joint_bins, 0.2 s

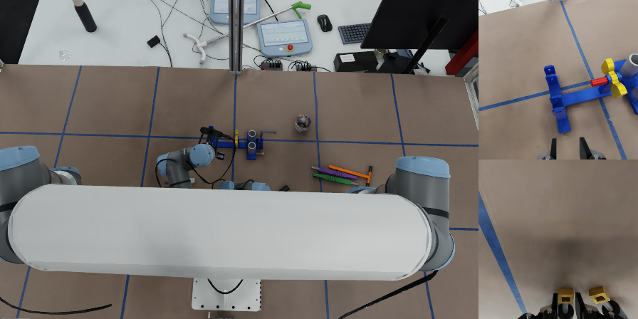R joints 12 -46 91 -131 88 -14, 270 -191 20, 3 -66 -75, 100 5 0, 26. L joints -25 -127 -102 -93 -81 -60, 472 91 127, 44 -1 -90, -21 -97 -9, 32. Camera -153 -25 1505, 40 -1 -92, 2 -100 1

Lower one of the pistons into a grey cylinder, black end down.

128 128 128 128 128 128 75 125 132 126 131 112 69 94
